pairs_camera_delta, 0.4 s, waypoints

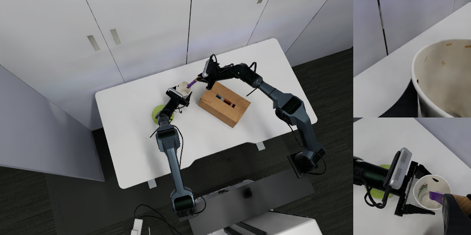R 115 -195 1270, -72 4 69, 26 -91 33, 16. L 43 -157 1473, 53 -71 47, 84 52 -15, 77. Camera 1455, 0 -28 -96

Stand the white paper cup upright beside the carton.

R: position x=-11 y=-1 z=+10 rotation rx=+3.5 ry=-0.3 rz=-4.0 grip=-16 | L: position x=+0 y=+0 z=+0 rotation rx=+0.0 ry=+0.0 rz=+0.0 grip=-1
